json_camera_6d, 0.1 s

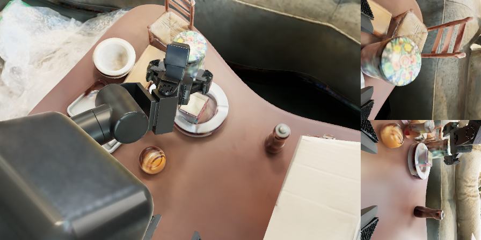R -2 230 1028, 38 -69 61, 91 38 -13, 82. L 9 -140 1144, 18 -49 85, 97 22 -8, 82. Camera 1135, 0 -34 -94
{"right": {"position": [-0.002, 0.230, 1.028], "rotation": [0.141, -0.612, -0.778, 0.914, 0.382, -0.135], "gripper": 0.082}, "left": {"position": [0.009, -0.140, 1.144], "rotation": [0.151, -0.842, -0.517, 0.972, 0.222, -0.078], "gripper": 0.082}}

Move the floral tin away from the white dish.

{"right": {"position": [-0.004, 0.238, 1.042], "rotation": [0.138, -0.613, -0.778, 0.915, 0.380, -0.138], "gripper": 0.082}, "left": {"position": [0.009, -0.137, 1.144], "rotation": [0.152, -0.844, -0.514, 0.972, 0.222, -0.077], "gripper": 0.082}}
